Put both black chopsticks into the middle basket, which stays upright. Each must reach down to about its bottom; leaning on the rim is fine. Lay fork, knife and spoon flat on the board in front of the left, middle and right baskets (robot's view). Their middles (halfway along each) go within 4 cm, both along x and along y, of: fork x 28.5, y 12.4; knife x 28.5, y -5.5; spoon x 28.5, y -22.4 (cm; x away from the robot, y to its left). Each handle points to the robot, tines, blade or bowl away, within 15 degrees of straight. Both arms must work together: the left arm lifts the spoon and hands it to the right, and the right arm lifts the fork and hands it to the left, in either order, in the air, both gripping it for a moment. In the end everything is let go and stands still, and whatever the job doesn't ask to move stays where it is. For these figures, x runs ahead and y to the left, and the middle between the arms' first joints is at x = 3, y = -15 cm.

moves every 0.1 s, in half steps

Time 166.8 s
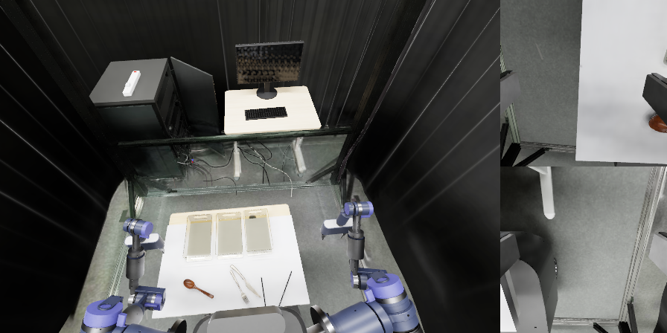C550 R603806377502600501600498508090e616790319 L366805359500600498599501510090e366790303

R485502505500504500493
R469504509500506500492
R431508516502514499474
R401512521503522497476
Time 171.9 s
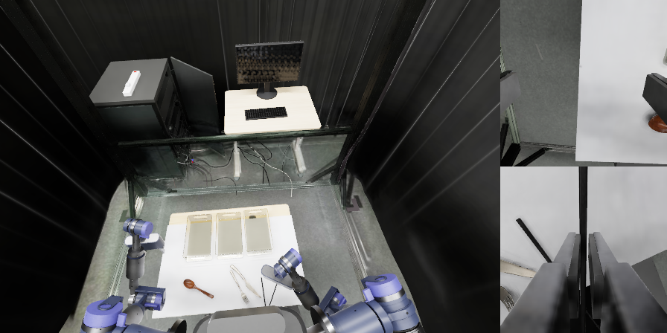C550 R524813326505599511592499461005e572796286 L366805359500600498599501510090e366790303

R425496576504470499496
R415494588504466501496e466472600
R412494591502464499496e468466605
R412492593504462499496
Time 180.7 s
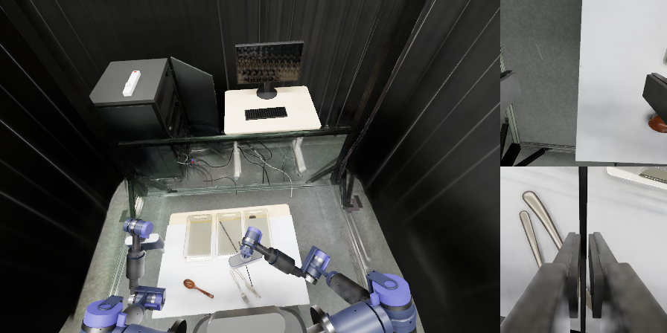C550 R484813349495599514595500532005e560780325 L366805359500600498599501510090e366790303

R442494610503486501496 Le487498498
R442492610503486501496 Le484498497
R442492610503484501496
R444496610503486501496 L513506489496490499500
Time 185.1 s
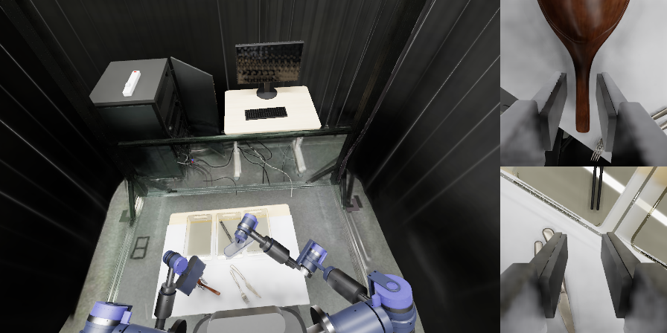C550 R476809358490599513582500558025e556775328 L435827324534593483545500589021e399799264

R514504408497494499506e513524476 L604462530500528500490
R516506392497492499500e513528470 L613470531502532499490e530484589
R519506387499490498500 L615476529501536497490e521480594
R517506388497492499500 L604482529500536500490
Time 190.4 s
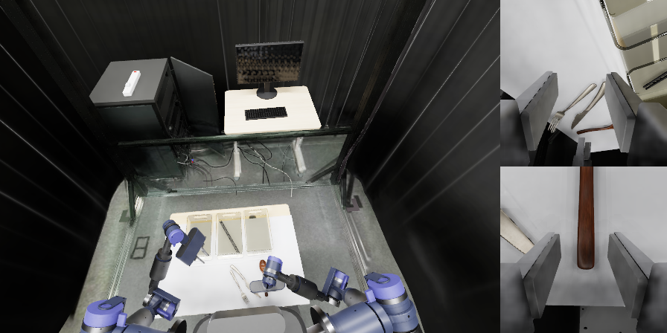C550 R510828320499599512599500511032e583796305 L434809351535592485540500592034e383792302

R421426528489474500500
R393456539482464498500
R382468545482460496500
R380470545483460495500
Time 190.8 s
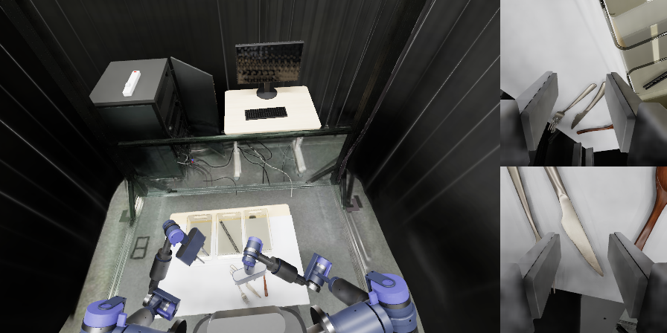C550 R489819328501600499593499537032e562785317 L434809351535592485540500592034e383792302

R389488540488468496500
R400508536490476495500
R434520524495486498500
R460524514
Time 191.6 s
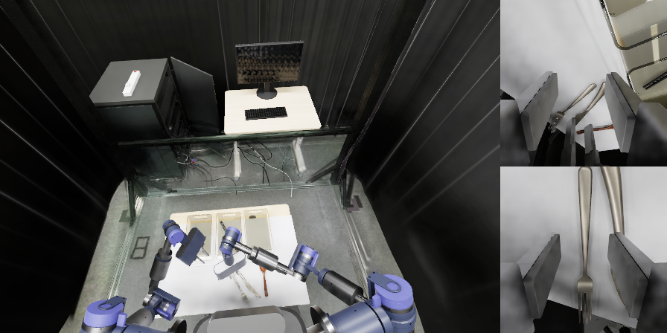C550 R470822334503600493586501551032e548772324 L434809351535592485540500592034e383792302

hold
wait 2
R500514500497500499500
R500528500494500496500
R501542497492500495500
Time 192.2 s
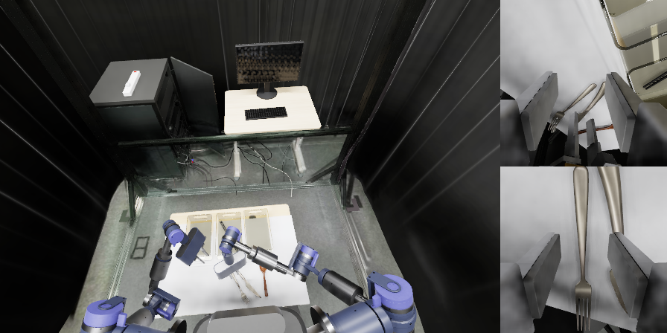C550 R470826335505599491586500550032e548772324 L434809351535592485540500592034e383792302

R501552497492500495500
R499546496
R499536496
R501530497e506502506
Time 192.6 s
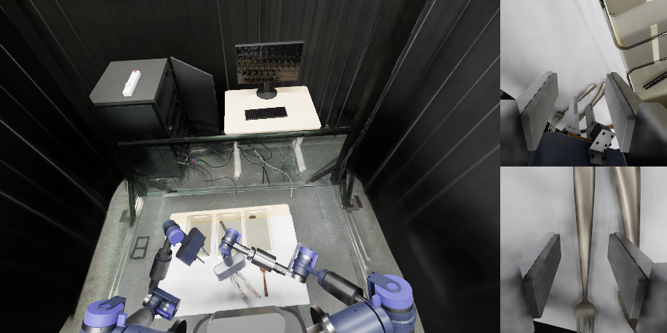C550 R469835333507599488586500551032e547773323 L434809351535592485540500592034e383792302

R502524499e508500510
R501514502500500500468
R501506502500500500468
R500502500500500500486
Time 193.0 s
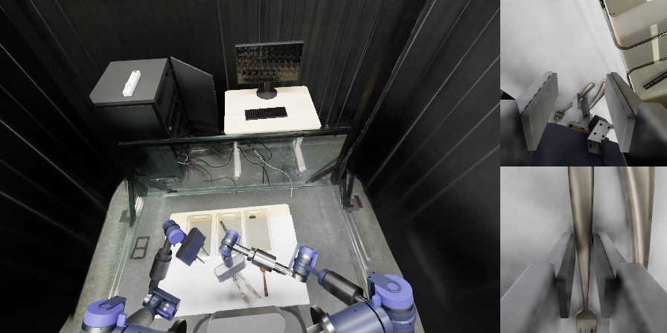C550 R469837333507599488586500551012e548773324 L434809351535592485540500592034e383792302

R500500500500500500489
R500500500500500500489
R500500500500500500489
R502484499
R506468500
R512446498500522500490
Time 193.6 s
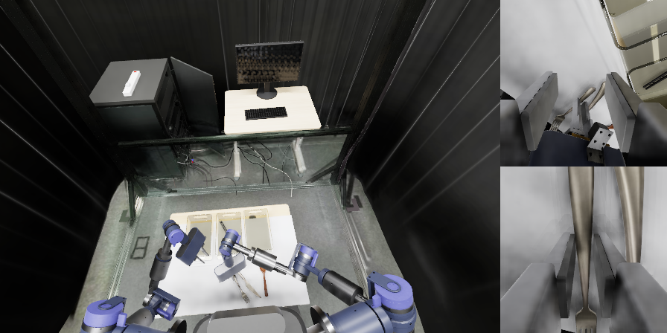C550 R470835333507599488586500551012e548773324 L434809351535592485540500592034e383792302

R518430498500544500490
R520452497498564501490
R518482496498580501490
R519494495500586500490
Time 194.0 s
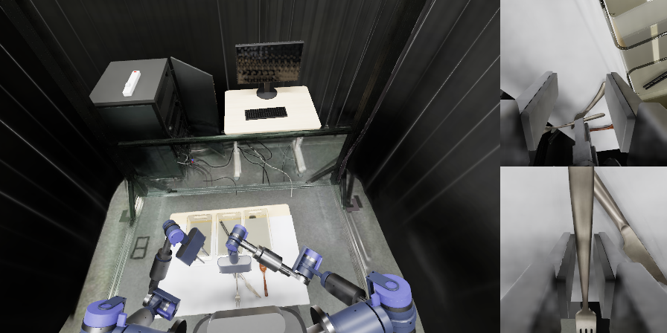C550 R474824333499599486600501498012e552777321 L434809351535592485540500592034e383792302

R518494496500584500490e528532471
R518494496498584501490e525530470 L511500496500498500500
R518494496500584500490 L524502489500494500500
R519494495500586500490 L550504473500488500500
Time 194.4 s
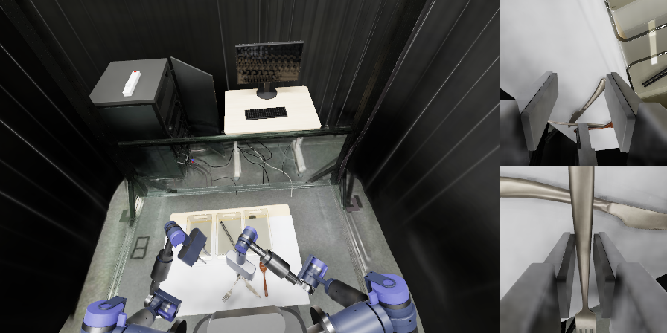C550 R478823333491599489578500437012e557784312 L438809350536592486537500593034e386793300

R517492494498586501490 L573504461500484500500
R517492494498586501490 L589504453500480500500
R517494494500584500490e510518458 L595506451500478500500
R517494494500580500490e511514464 L591506450500480500500
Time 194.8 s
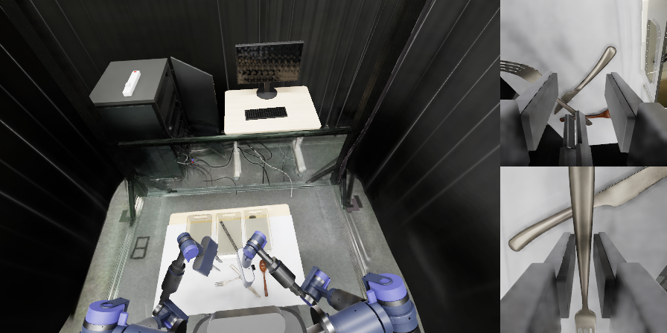C550 R481821333486599496523500403012e558788301 L456810341537593492521500598034e397795291

R516492498500576500490 L584504455500482500500
R512496498500554500490 L559504468499488498500e512502479
R507498495500530500490 L536502481499494498500e489502498
R503500497500516500490 L514502491
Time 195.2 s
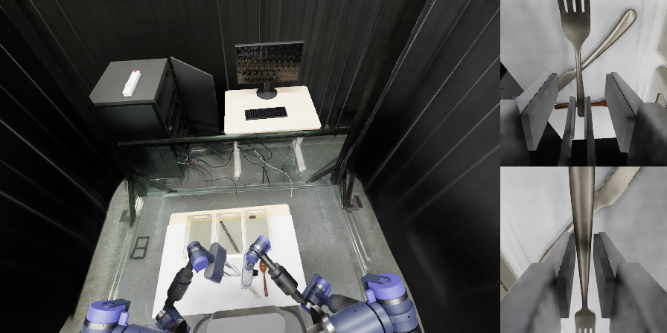C550 R484821332486599502488500401012e558790295 L467810335538592495513500599034e401796286

hold
hold
hold
L504514499
L508528497
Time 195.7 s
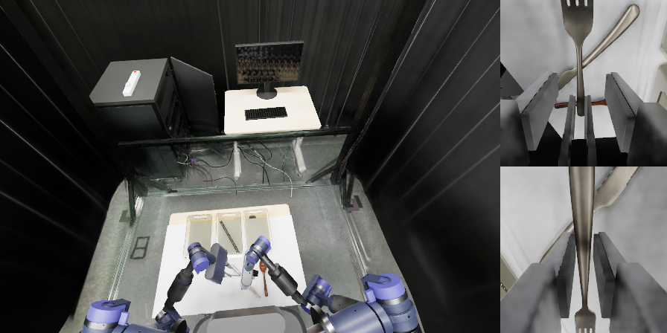C550 R484821332486599502487500401012e558790294 L468812335539592495513500599034e400796285

L512540493500498500500
L514546493e464506489
L512540493e464504500
L508530497
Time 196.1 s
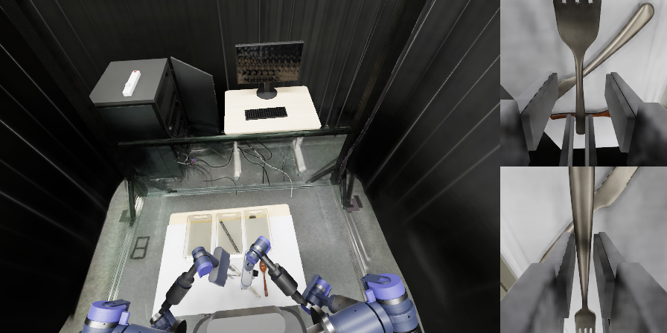C550 R484821332486599502487500401012e558790294 L471820334539592496512499599034e395797283

L504516499501500502467
L502506499501500502467
L500502500500500500484e487498511
L500500500500500500492e485498512
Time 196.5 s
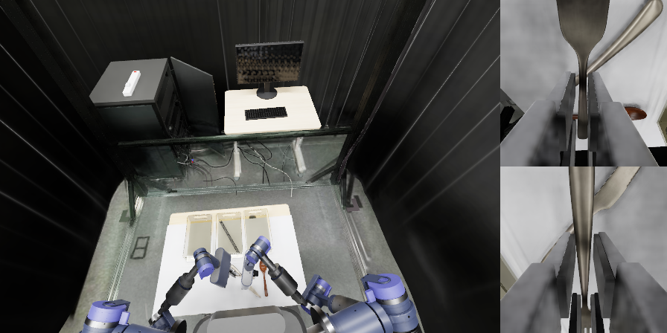C550 R485821332487599502487500401012e558790294 L471821333539592496512499599009e393797283

L498500501500500500493
L500500500500500500493
hold
hold
R501498502500500500517
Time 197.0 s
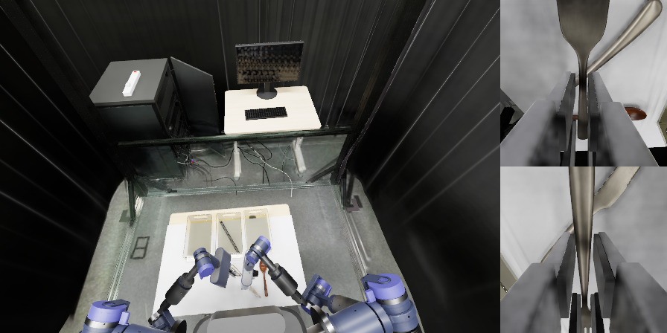C550 R484821332486599502487500401016e558790294 L471821333538592496513499599009e393797284

R500498500500500500517
R500500500500500500508
R500498500
R503480501 Le489498510
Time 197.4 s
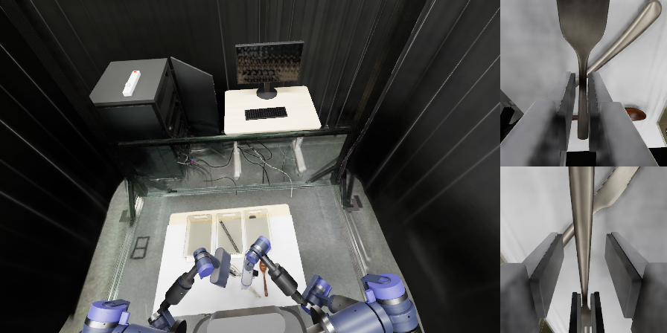C550 R484820332486599502486500401028e558789295 L471822333538592496512499599009e392797284

R506462500 Le487498511
R503454503499470498500 L482502498500514500492
R498452507499440496500 L466504495500526500493
R491476512502422493500e501472597 L429506492500554500493
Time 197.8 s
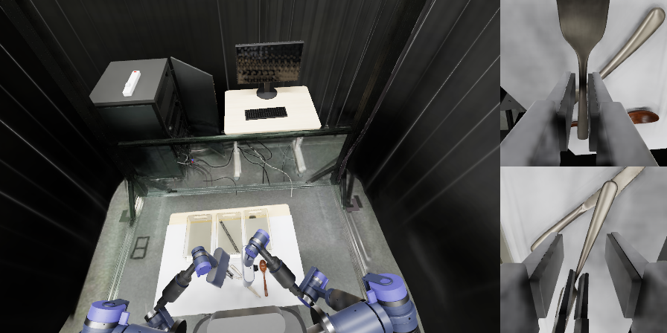C550 R484811332488599497517499401028e555786304 L466822332537592490530499595009e386796288

R488506515504412492500e512474598 L398508488500578500493
R490516520504410492500 L381510490499586503493
R488516519504410494500 L378512486499590503493e428474549
R487516517507410495500 L381510488500588500493e437474538
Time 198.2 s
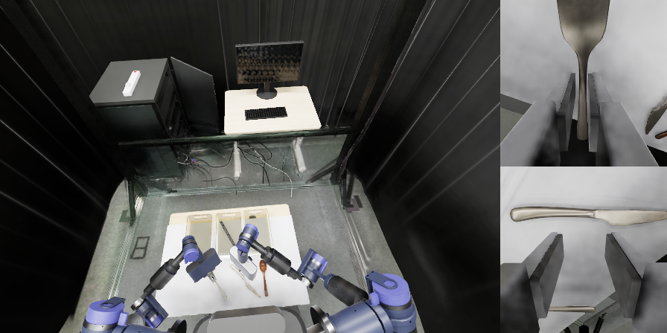C550 R481814335496600495577500436028e557780321 L442825328523593470583498556009e370792298

R487516517509410495500 L380510486498588501493
R486516516508412497500 L403518490499568503493
R486516516508410497500 L426526495501552502493
R489516517510410498500 L456534495501530502493
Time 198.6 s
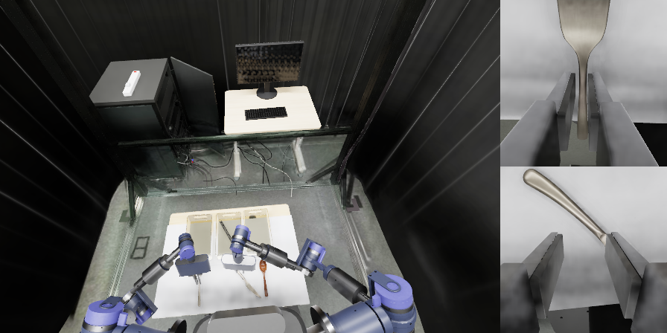C550 R478818338499600500600501501028e558774331 L424829327506593463599498511009e359787302

R487516517509410501500 L476538498499512503493e487502488
R487518517507412502500 L491536499e499506485
R486516516508416504500 L497532499
R491510512505440502500e511500507 L499518498500500500516
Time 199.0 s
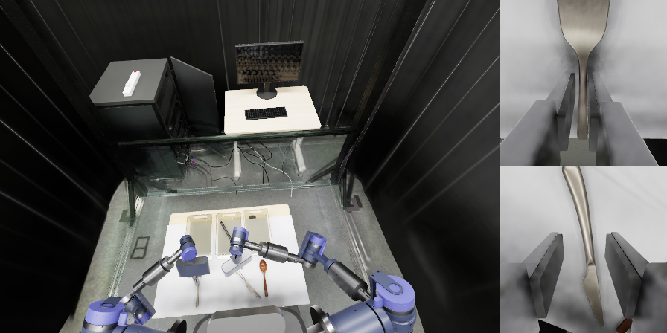C550 R475821341496600504580500560028e560771338 L422836327504593462600499507013e358788301

R496506508503464501500e504508494 L497506499500500500516
R498504501501484502500 L497502499501498502507
hold
hold
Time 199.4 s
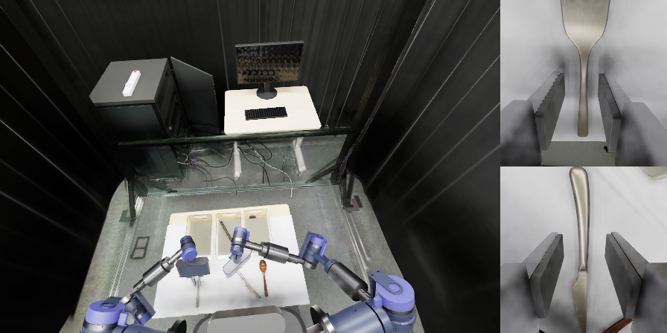C550 R475822341495600505572500569028e561772338 L422837327504593463600499508024e358788300

hold
hold
hold
hold
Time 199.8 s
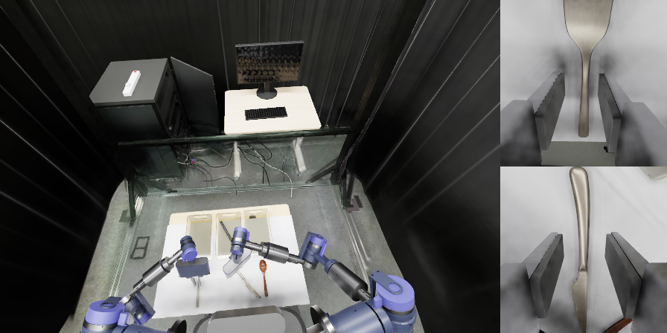C550 R475822341495600505572500569028e561772337 L421837327503593463600499508024e358787301

R506512494499500498500 L499482504
R510526488496500495500 L499462509
R517544481494500494500 L492426526502500499511
R521554475494500494500 L485400540502500499511
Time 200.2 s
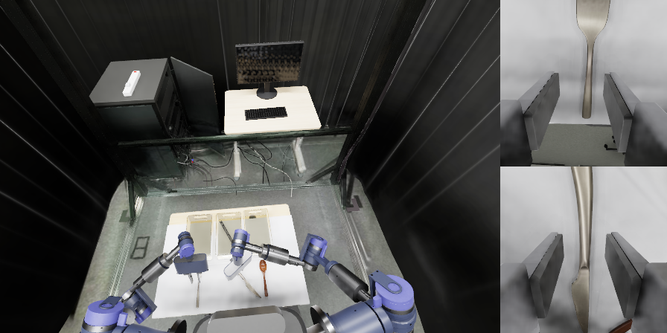C550 R477828338498600502573500569028e562774335 L420826330503593463600500508034e358785305

R515548482494500496500e509526471 L464406560504502499540
R507540491e503520473 L448420574506502500539e497470550
R502532495 L456448556504500501538e495478534
R501526497 L471468538502498499517
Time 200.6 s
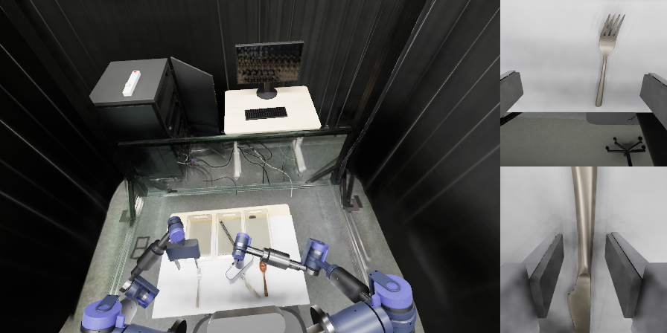C550 R479836337499600500573501569028e564778332 L412811342503594466600499507088e358780314

R502514499499500498472 L485486518500500500505
R500506500499498498472 L496496506
R500502500500498500487
R500500500500500500487
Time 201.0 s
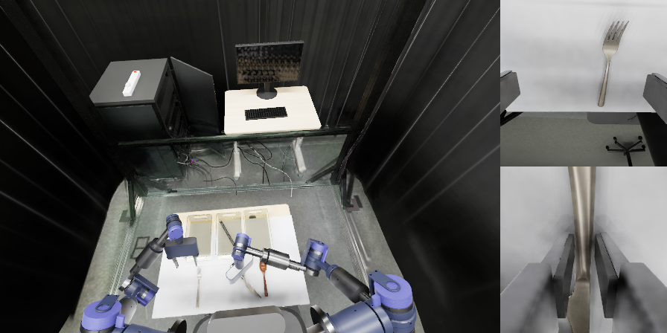C550 R479837337500600499572501569014e564778331 L410810343504594466600499507091e357779315

R500500500500500500487
hold
R500480500
R500460500
R500454500
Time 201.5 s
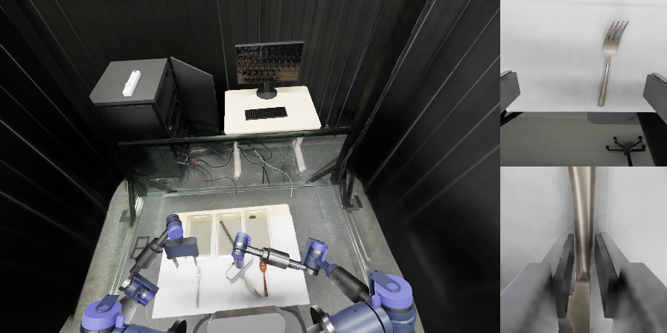C550 R480833337500600500572500569014e563777332 L410810343504594466600499507091e357779315

R501452502
R500472500
R498492501
hold
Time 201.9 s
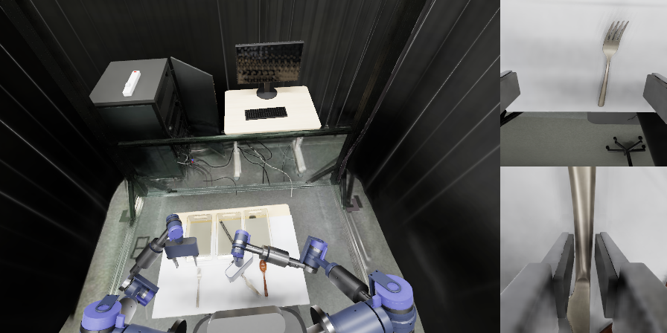C550 R479828337500600500572500569014e562775334 L410810343504594466600499507091e357779315

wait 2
R499500496500488500490
R495500493500474500490
R488498485500446500490
R484498478500424500490
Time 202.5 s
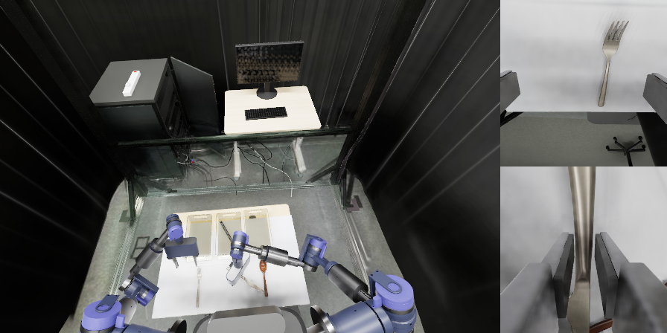C550 R478828334500600499548501588014e561773335 L410810343504594466600499507091e357779315

R481498477500414500490e485492499
R481500477501410502490e481498490
R480500473501410502490
R480498475500410500490
